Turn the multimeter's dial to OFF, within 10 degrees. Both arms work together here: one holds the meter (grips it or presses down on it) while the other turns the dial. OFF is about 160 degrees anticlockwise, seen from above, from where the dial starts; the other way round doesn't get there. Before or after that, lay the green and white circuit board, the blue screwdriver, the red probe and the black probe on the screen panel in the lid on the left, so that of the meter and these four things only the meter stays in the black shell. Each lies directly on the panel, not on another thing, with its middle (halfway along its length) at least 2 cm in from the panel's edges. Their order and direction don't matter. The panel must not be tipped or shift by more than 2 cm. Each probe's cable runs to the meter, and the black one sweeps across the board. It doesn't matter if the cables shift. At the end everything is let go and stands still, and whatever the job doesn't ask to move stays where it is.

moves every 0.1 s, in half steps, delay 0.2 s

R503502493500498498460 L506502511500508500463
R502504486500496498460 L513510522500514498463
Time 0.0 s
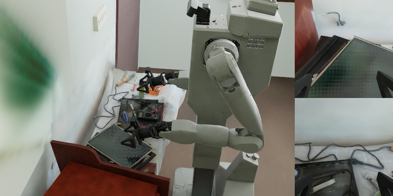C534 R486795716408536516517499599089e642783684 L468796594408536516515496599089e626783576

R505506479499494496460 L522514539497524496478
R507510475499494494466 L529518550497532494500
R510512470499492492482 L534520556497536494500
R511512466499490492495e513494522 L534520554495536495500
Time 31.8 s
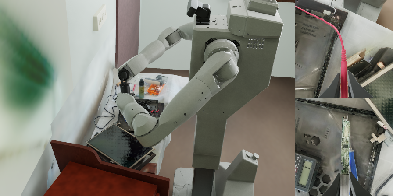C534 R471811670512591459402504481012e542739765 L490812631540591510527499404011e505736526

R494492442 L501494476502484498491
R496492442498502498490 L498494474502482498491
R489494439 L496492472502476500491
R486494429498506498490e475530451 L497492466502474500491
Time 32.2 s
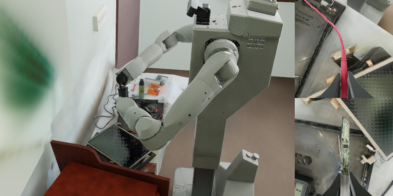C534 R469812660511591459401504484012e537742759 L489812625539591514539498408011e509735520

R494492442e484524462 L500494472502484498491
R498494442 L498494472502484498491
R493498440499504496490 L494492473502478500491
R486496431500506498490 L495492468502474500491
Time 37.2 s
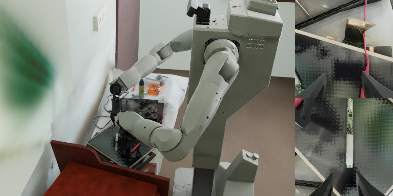C534 R460812633506587451400503494031e528752739 L480812613514589543591505460048e528731502

R509502563494498499500 L489502550506484501500
R512502571492496501500 L486502561508482503500e498542529
R505508562 L498502545506490501500e501534522
R507508564498500498500 L504508544506490499500
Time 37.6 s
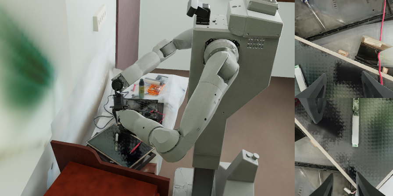C534 R461812641507585448400503492031e533751746 L478812621510588547594507468048e527735505

R509504563494498499500 L497508549504484501500
R508502574492498499500e544498538 L490504560507482503500
R507508562e534502527 L497500547506490501500
R509514561498502498500 L496502545506490499500
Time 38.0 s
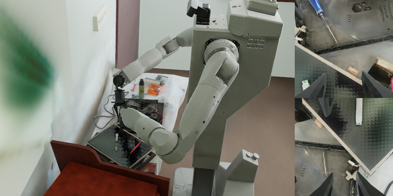C534 R462812653507583444400502491031e539749754 L477812630503586551597510478048e526741509

R511510565496498501500 L489504548506484501500
R513508575494498499500 L484504555507480503500
R505506562 L500504544504488501500
R503506562498502500500 L503504546504490499500
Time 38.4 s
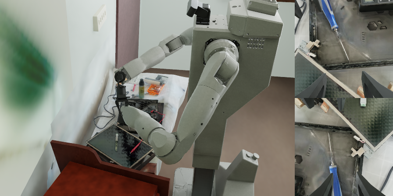C534 R464813666508580440401502489031e546749760 L473812641494583555599514490048e525748515

R507504564494498501500 L491502552506484501500
R512504573492498499500 L486500561507482505500
R507508562 L500504544506490501500
R505508566498500498500 L504506544506490499500
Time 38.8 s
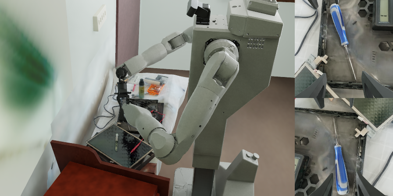C534 R465812677508577437401501488031e551746766 L470812650485581557599517502048e525754522

R510504567494498499500 L495506547504484501500
R508504574494498499500e533498518 L485504553505482503500
R507508560e526500512 L502502544506490501500
R508514553498502498500 L503504538504492499500
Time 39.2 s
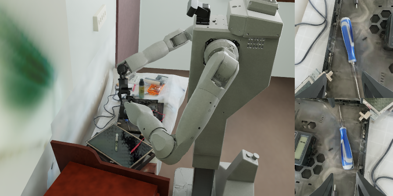C534 R466812689509574434401500487031e556744770 L468813659477579558597519512048e526761529

R513514547496498499500 L497506533502490500500
R508508545 L492502531502490502500
R507508546498500500500 L498502531504492501500
R503504534 L503504522502494500500
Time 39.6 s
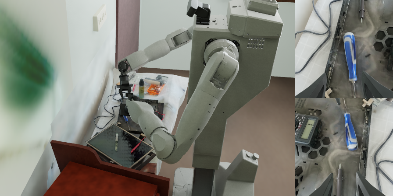C534 R467814699510573432401501486031e559743772 L467813666472577558596520520048e528766536

R504508526 L500508514502494500500e495502511
R505512518498500498500 L498506512e491498507
R504512516 L495504511500498502500
R502514516 L491502509500496502500
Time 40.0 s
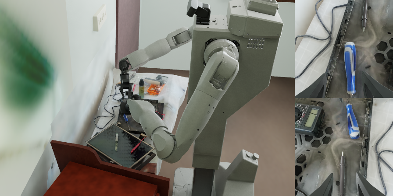C534 R468815705510572431401500486031e561742773 L467814670469576558595520524048e528769540

R502512514 L494502513
R502510514 L496504513502496502500
R504510512 L497506508
R503506506 L501506504e490494499
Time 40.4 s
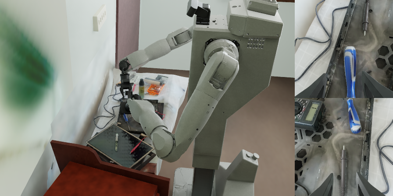C534 R468817708510571430401500486031e561743773 L466814672468575558595520526048e528769541

R502504502 Le488490498
L498496500
L492494497
L493496497
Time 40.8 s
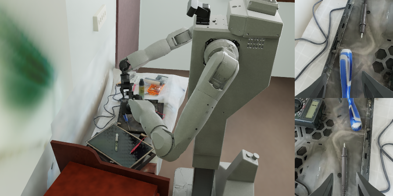C534 R468818709510571430401500486031e562743773 L467816674468575558594520527048e527770543

L497500496
hold
hold
hold
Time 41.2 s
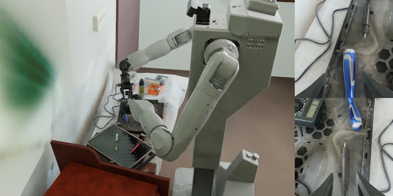C534 R468818709510571430401500486031e562743773 L466815674467575558594520527048e527769542

hold
R503510492498502500500 L499510508500504500500
R504520483 L500522516500510500500
R503528481500504500500 L498530514498508500500
R501524480 L497528508500504500500
R502520484 L501520510
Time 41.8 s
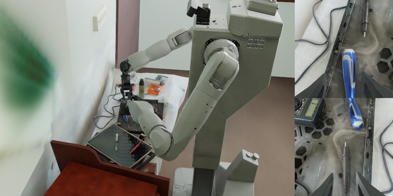C534 R468820708509571430401500488031e562744773 L466818674469575559595521524048e526769543

R501518490500502500500 L505520505e490494503
R497516494 L505518503e488492502
R499516494 L500514502
R499512494 L494508499
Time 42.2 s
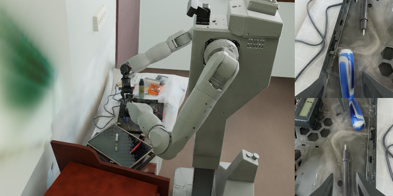C534 R469823706508571430401500489031e562746772 L467823676470575560595521522048e525768544

R499512494 L496510501
R497514496 L500514502
R497512496 L500512500
R499508496 L502508502
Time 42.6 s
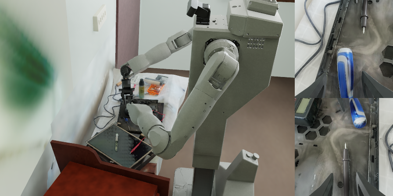C534 R469826706508571430401500489031e562746771 L466824676470574560595521522048e524768544

R499502496 L505504503
L505504503
L505502503
L504502501
L502502502
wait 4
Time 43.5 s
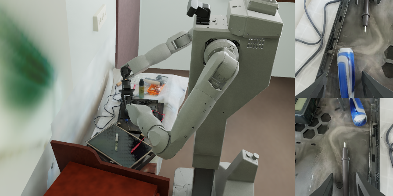C534 R469827705508571430401500489031e561747770 L465825676470574560595521522048e524768544

hold
R500500500500502500468 L500502498500502500460
R500500500500502500468 L500500500500502500460
R502500500500500500482 L500500500498500500468
R502500500500500498490 L498498500500500500480
R500500502500500498490 L500498500500500500480
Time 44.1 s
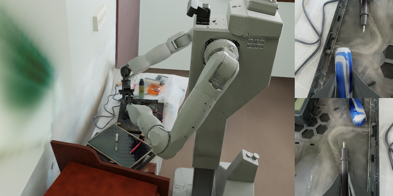C534 R468827705507571430401500490011e561747770 L466826676470574560595521522021e524768544

R500500500500500500490 L500498500500500500480
L500490500
L498480500
L498470498
L498460502
L496450499502504502490
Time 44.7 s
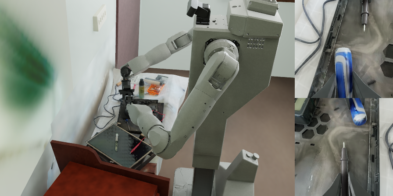C534 R468827705507571430401500490011e561747770 L466825676470575559595521522021e524768544

L493448491
L487452478500510500490
L481456468500514500490e462448461
L472466460500516502490e462442457
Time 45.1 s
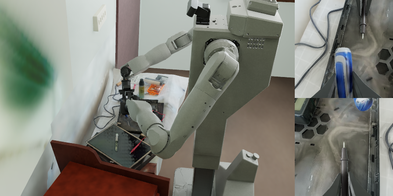C534 R468827705507571430401500490011e561747770 L466816675472575560596521519021e521765542

L469472456500518502490
L471484456500518502490
L474492457499518504490
R500476500 L476498457498518502490
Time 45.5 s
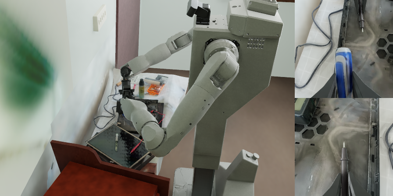C534 R468827705507571430401500490011e561747770 L463811669480575563598519509021e516756535

R500454500 L474500457498518502490
R501434490 L474496459500516502490
R498428488500504500490 L477496465500514502490
R494432487 L482498472500510502490
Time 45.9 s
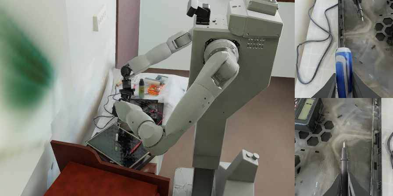C534 R470825703509570429401501489011e562747771 L461810662489575566598520494021e513749530

R499456464500506502490 L484500474500510502490
R502476443500508502490 L486498474500512500490
R506482428498508502490 L484498470498512500490
R507492424498508500490e501526482 L482498470498512502490
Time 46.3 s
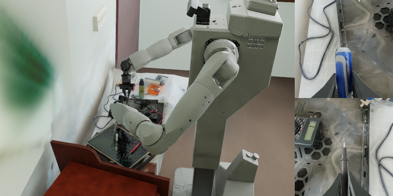C534 R469812698505571430400501494011e563743774 L458810656495574567597520484021e512745527

R509498420498508500490e501532476 L482496472500512502490
R508502416498506500490 L484498472500512500490
R509500448 L487500482500508500490
R503498451500504500490 L487498482500508502490e502500498
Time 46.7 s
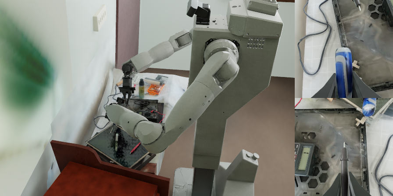C534 R469810684500571429400500501011e563747771 L456810651502574567595520475021e511742525

R502500441500508500490 L489498479500510502490e501500496
R504498427500508502490 L489500477500510500490
R506496443 L491502481498506500490
R506496443498504500490 L489498481500506500490
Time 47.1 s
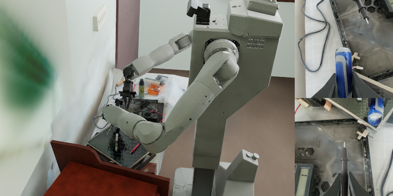C534 R470811674496571430400501506011e562750768 L454810647506574567593521469021e511741524

R503498439500508500490 L489496481500510500490
R506500428500508500490 L489498477500512500490
R506494445e498530472 L488500484
R506496443498504500490e499532468 L488500486500504502490
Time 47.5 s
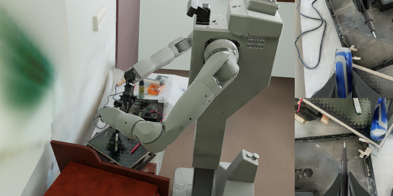C534 R470811664493572430401501511011e561754765 L453810644510574566591520464021e510740524

R505502437498508500490 L492502483500508502490
R505502424498508500490 L491502479500510500490
R506494445 L490500485
R506492443498504502490 L490500487500504500490
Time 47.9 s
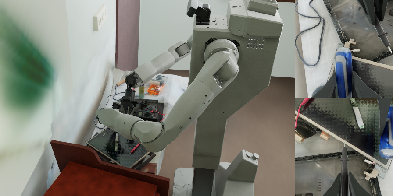C534 R471811651489571431401501516011e560760758 L451810640514574566588521458021e510739524

R501498439500508502490 L492502485500508500490
R504502429500508500490 L492504483500510500490
R506494443 L490504487
R506494443498504500490 L492504489500504502490
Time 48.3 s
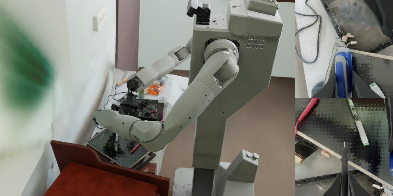C534 R472812640486571431402500521011e559765752 L450811637517574565586521454021e509739524

R502498441500508502490 L494508487500508502490
R503500437500508502490 L494510487500508500490
R508498426498506500490 L490514485498506500490
R505502433498506500490 L493514491
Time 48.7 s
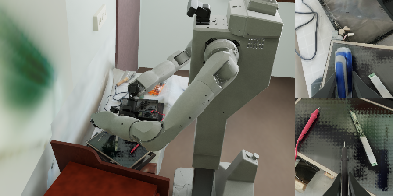C534 R473811628483571432403500525011e557770744 L448813634519574564584521450021e509738524

R505506447498506500490 L495512497500504500490
R503516463 L498512498
R503522475 L500512500
R499522482502502500490 L502512500
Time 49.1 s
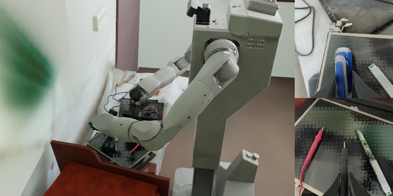C534 R474811616480570432404501529011e557775735 L447815632521575563583521448021e508739525

R498516486 L502510500
R498508488 L502508500
R497508492498502500490 L502508502
R496514499 L502508502
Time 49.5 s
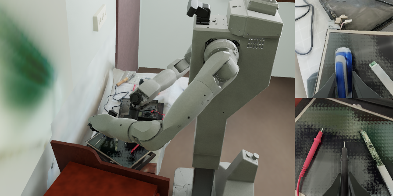C534 R474815613480571432405501530011e557777731 L447817631521575563583521448021e508739525

R500518500 L502508502
R498516500 L504510501
R496512499 L502510502
R498508498 L502506502
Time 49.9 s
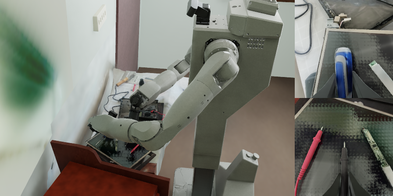C534 R474818612479571432405502531011e558777730 L447818631521575563582521447021e508740526

L502502502
Re495496505 Le505510503
Re493494505 Le505510503
L504504501
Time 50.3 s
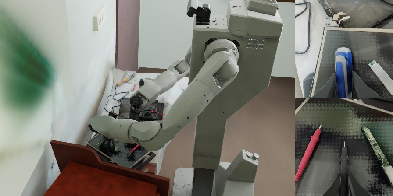C534 R474819612479570432405501531011e558778730 L447819631521575563582521447021e508740526

hold
hold
hold
hold
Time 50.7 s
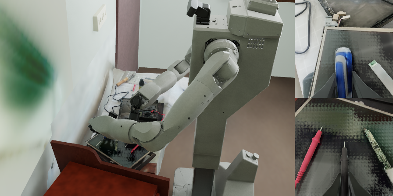C534 R474819611479570432405501531011e558778730 L447819631521575563583521447021e509741526

hold
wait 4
R500500502502500502522 L500500500500502500523
R498500502502500502522 L498500500500502500523
R500500500500500500518 L498500502500500500519
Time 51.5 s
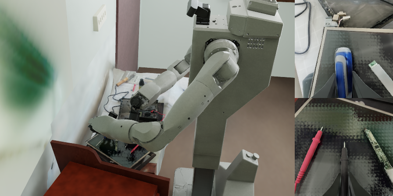C534 R475819611479570432405501531012e557777730 L447819631521575563582521447022e509741526

hold
hold
hold
R498498498
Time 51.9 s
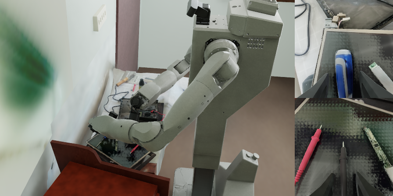C534 R474820612479570432405501531031e557777730 L447819632522575563582521447042e509741526

R500478500 L500480498
R500456500 L497458496
R503430510 L491430491
R501410520 L480410485
R505414534 L472412474
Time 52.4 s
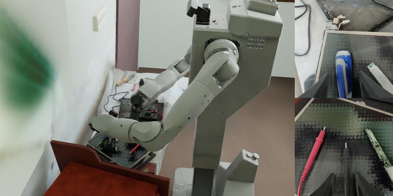C534 R476816612480571433405502531031e557777731 L447815632522575562582520446042e509740525

R508426541 L467422468
R512444539 L473440469
R511456535 L478452475e502490488
R507476519e494480529 L490474487e503500495
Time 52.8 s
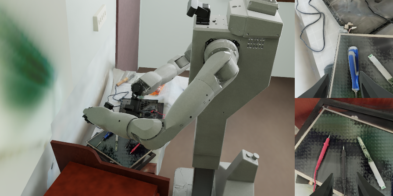C534 R476800618479571432405501531031e556773737 L442799627522575563582521447042e508734521

R503490508e492486517 L502494498
R496496503 L512510500
R498496500 L508508501
L504504501
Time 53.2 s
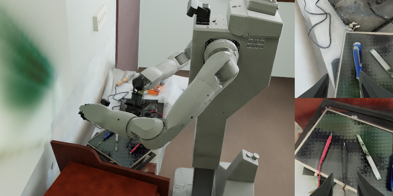C534 R478795621479571432405501530031e556770742 L438793624520575563582522448042e508732520

L504502501
hold
hold
hold
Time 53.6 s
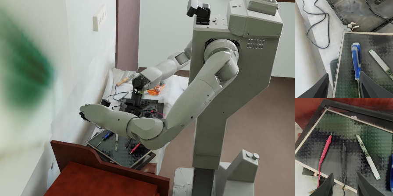C534 R478795621479571432405501530031e556770742 L439794625521575563582521447042e508732520

hold
hold
hold
hold
